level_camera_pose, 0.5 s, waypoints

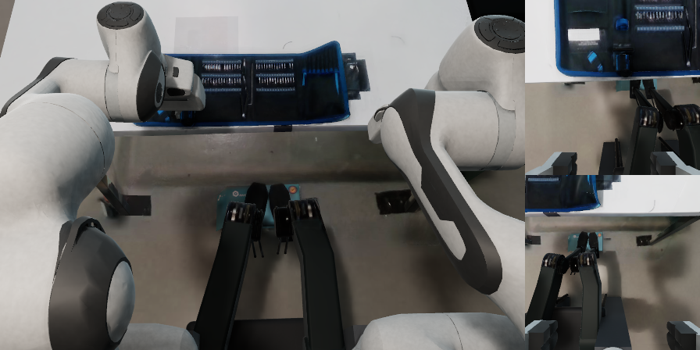R 274 679 358, -2 100 1, 100 2 2, 78. L -213 791 490, -1 100 1, 100 1 0, 52. Camera 986, 0 91 40, 100 0 0
R568670340498600501600502502078 L447698373499600501600501500052

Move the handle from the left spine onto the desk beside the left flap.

L452730401500600500600500501056
